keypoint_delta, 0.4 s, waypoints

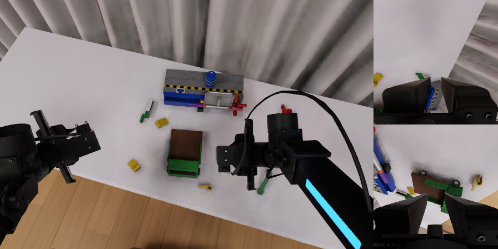R 120 647 188, -49 83 26, 0 30 -95, 26. L -275 561 212, 7 71 70, -24 -67 70, 15. Camera 763, 0 92 39, 100 0 0

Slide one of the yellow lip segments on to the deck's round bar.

R440531458554545446555518433 L500500500499497503501503497
